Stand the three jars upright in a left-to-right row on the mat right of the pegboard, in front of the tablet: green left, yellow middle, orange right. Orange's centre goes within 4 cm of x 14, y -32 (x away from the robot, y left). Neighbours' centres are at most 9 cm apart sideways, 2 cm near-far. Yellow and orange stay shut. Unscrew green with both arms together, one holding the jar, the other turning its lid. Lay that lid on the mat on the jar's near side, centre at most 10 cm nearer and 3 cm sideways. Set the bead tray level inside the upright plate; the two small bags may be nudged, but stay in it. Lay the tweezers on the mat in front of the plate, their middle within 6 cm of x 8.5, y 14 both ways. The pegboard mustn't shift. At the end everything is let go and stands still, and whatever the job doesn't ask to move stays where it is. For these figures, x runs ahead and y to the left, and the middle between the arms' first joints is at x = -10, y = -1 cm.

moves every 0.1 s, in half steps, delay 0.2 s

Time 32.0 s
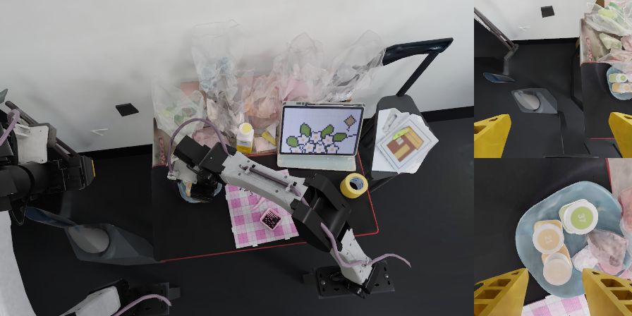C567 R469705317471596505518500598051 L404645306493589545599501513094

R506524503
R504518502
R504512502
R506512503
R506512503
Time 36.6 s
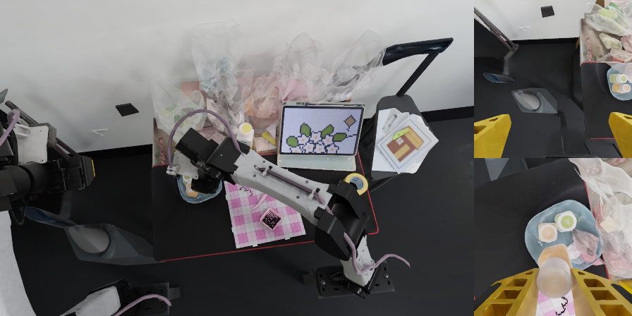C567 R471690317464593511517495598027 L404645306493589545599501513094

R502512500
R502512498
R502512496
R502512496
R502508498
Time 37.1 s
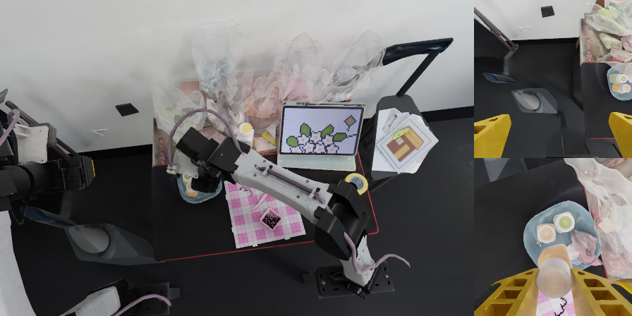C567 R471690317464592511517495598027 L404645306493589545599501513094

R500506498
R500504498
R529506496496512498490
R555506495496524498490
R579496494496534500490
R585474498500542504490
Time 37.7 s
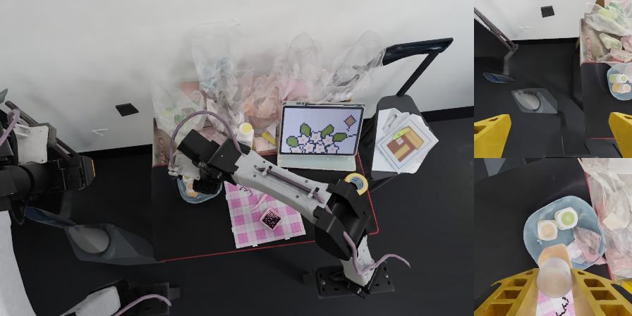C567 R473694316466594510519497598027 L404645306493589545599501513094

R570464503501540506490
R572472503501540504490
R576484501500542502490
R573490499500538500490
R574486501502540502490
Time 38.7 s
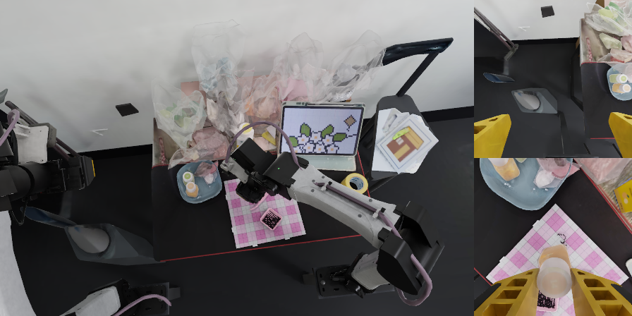C567 R505693313472594518558502582027 L404645306493589545599501513094

R577492499500540500490
R583492496498542500490
R577494497498538498490
R579494498500540498490
R583496496500540498490
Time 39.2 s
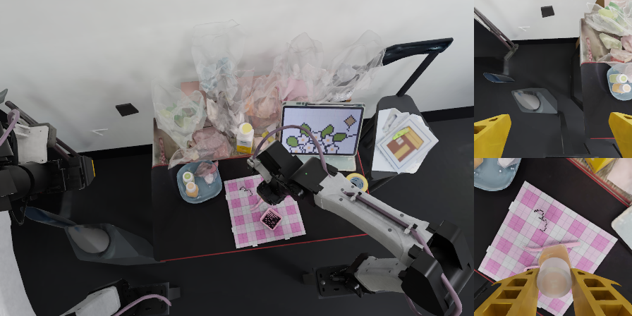C567 R522692311476595522576504564027 L404645306493589545599501513094

R579496496498536498490
R579494498498538498490
R583498494499540496490
R575500493499536496490
R577498493499536496490
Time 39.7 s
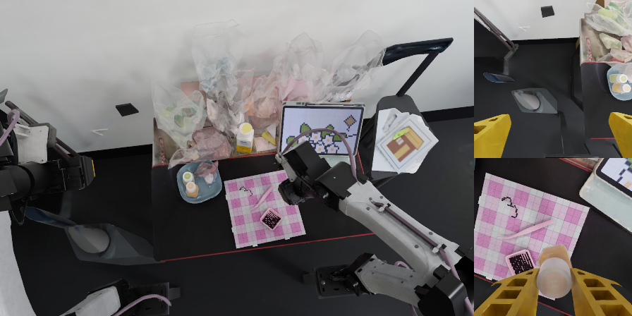C567 R537692310482595525589505545027 L404645306493589545599501513094

R583498494499538496490
R577500493499536496490
R577498493499536496490
R584500490499536496490
R578500490499534496490
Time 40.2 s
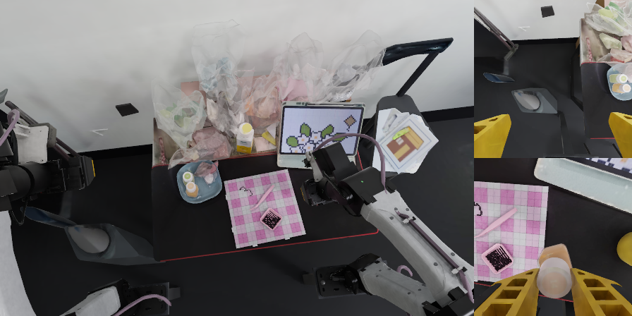C567 R551692309487596526596505526027 L404645306493589545599501513094

R578504490496534498490
R580508490496536498490
R564510490494528497490
R548528490496518498490
R537544491497512496490
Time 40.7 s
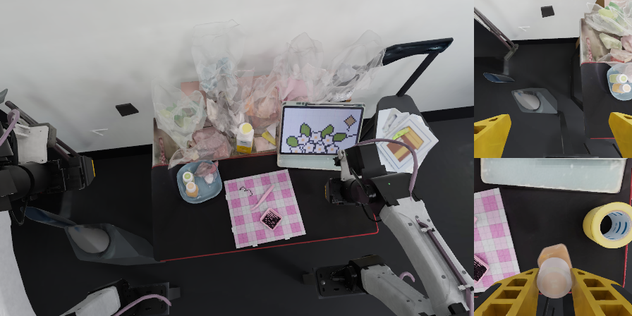C567 R568693308495596527600505500027 L404645306493589545599501513094

R535552490497510496490
R523534493498506498490
R514530498
R506528499
R502530498
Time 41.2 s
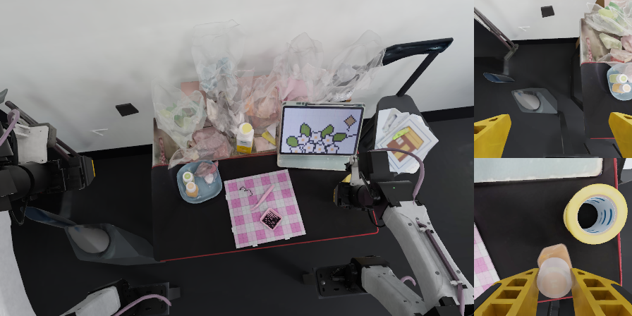C567 R575701306498596526599504491027 L404645306493589545599501513094

R502528496
R502526496
R503526494
R502524496
R502524496
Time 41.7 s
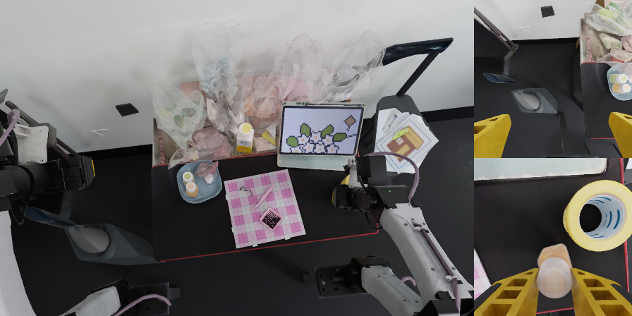C567 R575705307498596528599505491027 L404645306493589545599501513094

R502522496
R502516496
R502510496
R502506498
R502506498
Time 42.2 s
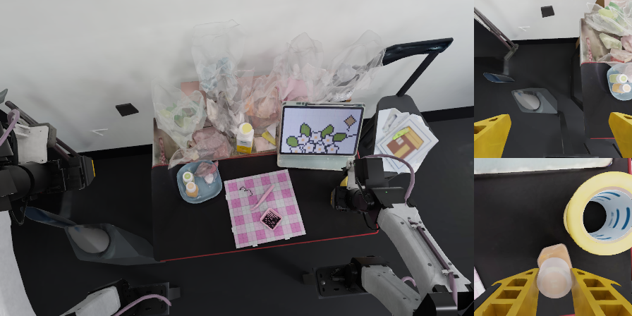C567 R575708306498596527599505491027 L404645306493589545599501513094

R502506498
R502506498
R502504498
hold
hold
hold
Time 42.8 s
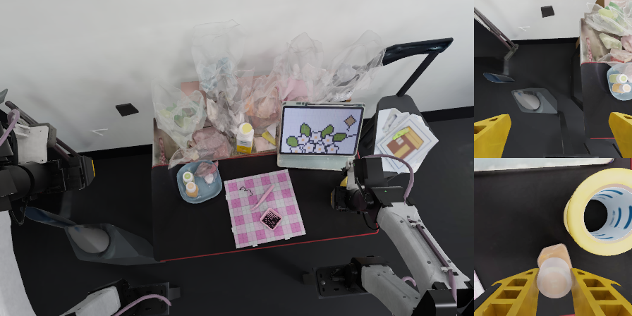C567 R575709306498597526599504491027 L404645306493589545599501513094

R500500500500500498524
R500500500500500500524
R500500500500500500515
hold
hold
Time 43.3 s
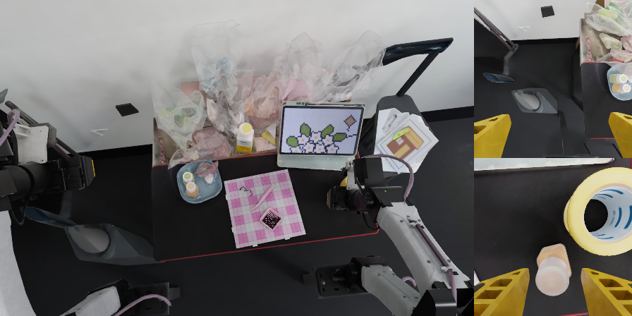C567 R575709306498597526599504491049 L404645306493589545599501513094

hold
R500498500
R500496500502500498500
R500492502504500499500
R500488502506500499500
R500482504508500499500
R500476504512500499500
R500470504514500500500
R500464504516498500500
R490452501510492499500
R480442500506486499500
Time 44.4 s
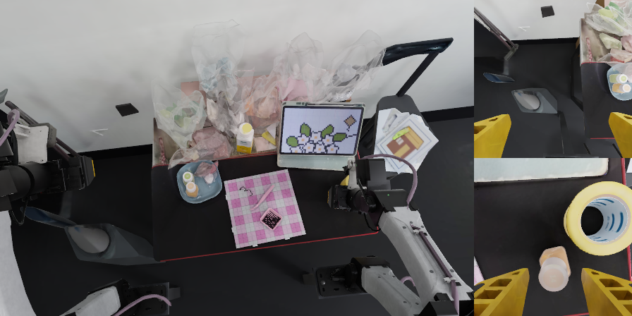C567 R575706307498595532599505491050 L404645306493589545599501513094

R450444512508480499500
R424448525514474500500
R417462518510478501500
R420472514506484501500
R417474516506488501500
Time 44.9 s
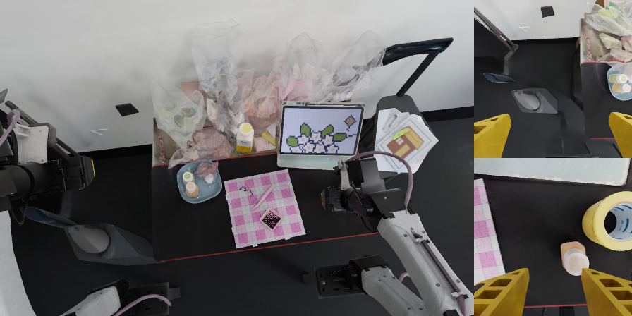C567 R567701306494595532600504506050 L404645306493589545599501513094

R413474517506488501500
R437474518508496503500
R435474520508496503500
R425474519508492503500
R409474519508486503500
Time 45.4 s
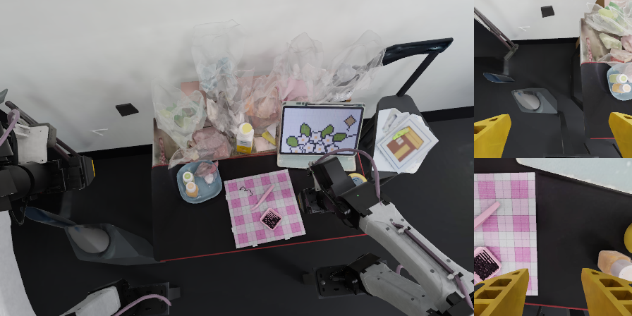C567 R551700306491595529598503520050 L404645306493589545599501513094

R433474518508492503500
R432474516508492503500
R421474516508490503500
R403474516507486505500
R428476515507492505500
